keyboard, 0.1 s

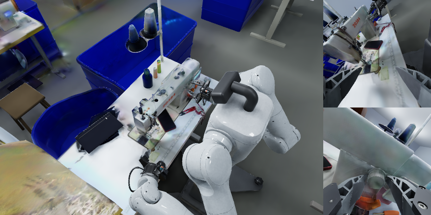R 164 961 830, -74 18 65, 50 -50 71, 47. L -40 966 386, 16 53 83, 72 52 -47, 78. Camera 1091, -1 82 58, 100 1 0

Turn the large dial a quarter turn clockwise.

R> x14
